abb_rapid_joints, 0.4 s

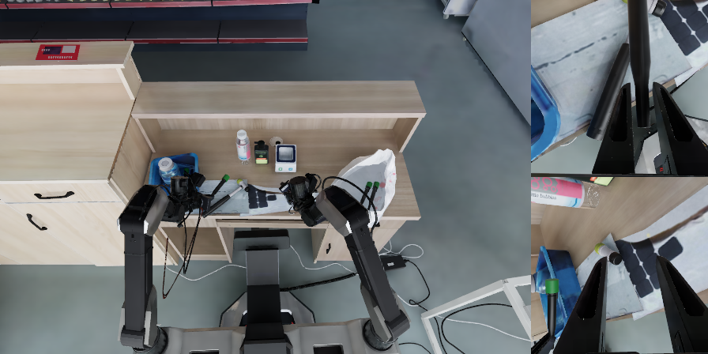R joints 28 138 -67 -45 -8 66, 504 -91 139, 78 30 -55, -33 -56 -76, 34. L joints -9 130 -59 -32 -23 8, 476 198 136, 57 -49 -66, -50 -84 20, 15. Camera -114 -12 1153, 55 0 -83, -3 -100 -2
T_ROB_R: MoveAbsJ [27.7,137.8,-66.6,-44.9,-7.9,66.1], vmax, fine, tool0;
T_ROB_R: g_MoveTo 34.2;
T_ROB_L: MoveAbsJ [-8.9,130.2,-59.0,-32.5,-23.0,7.9], vmax, fine, tool0;
T_ROB_L: g_MoveTo 15.2;

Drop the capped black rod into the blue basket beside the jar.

T_ROB_R: MoveAbsJ [15.3,129.5,-69.9,-21.4,-6.3,51.5], vmax, fine, tool0;
T_ROB_R: g_MoveTo 34.4;
T_ROB_L: MoveAbsJ [4.3,129.3,-67.8,-17.3,-22.7,23.2], vmax, fine, tool0;
T_ROB_L: g_MoveTo 0.0;
